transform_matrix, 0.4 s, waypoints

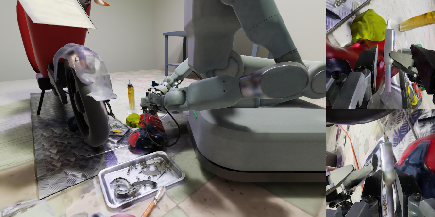R 282 -137 176, 48 79 -38, 15 -50 -85, 15. L 285 -99 197, 49 -79 -38, -15 -50 85, 35. Camera 196 767 497, -1 -94 -33, -100 1 0
right matrix: 0.866 0.152 0.477 0.282 -0.348 -0.502 0.792 -0.137 0.359 -0.851 -0.382 0.176; gripper: 0.015
left matrix: 0.858 -0.150 0.491 0.285 0.362 -0.502 -0.786 -0.099 0.365 0.852 -0.376 0.197; gripper: 0.035

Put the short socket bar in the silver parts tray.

right matrix: 0.866 0.157 0.476 0.284 -0.346 -0.500 0.794 -0.137 0.362 -0.852 -0.378 0.177; gripper: 0.000
left matrix: 0.862 -0.214 0.460 0.306 0.308 -0.500 -0.810 -0.125 0.403 0.839 -0.365 0.183; gripper: 0.034
